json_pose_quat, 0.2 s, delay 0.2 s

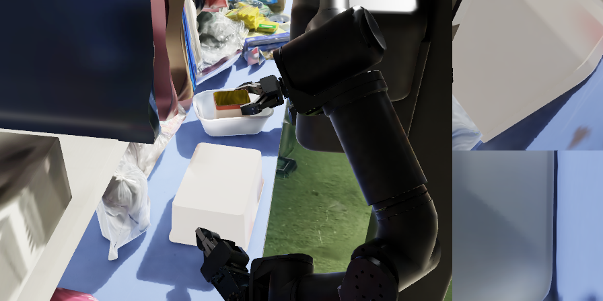R 209 -370 84, 92 29 -26, -30 96 0, 85. L 214 143 81, 58 -81 -6, 52 42 -74, 0. Camera 44 969 957, 12 -78 -61, -99 -15 0
{"right": {"position": [0.209, -0.370, 0.084], "rotation": [0.602, -0.118, 0.784, 0.092], "gripper": 0.085}, "left": {"position": [0.214, 0.143, 0.081], "rotation": [0.431, 0.044, 0.726, -0.535], "gripper": 0.000}}

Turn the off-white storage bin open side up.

{"right": {"position": [0.157, -0.384, 0.106], "rotation": [0.602, -0.118, 0.785, 0.092]}}
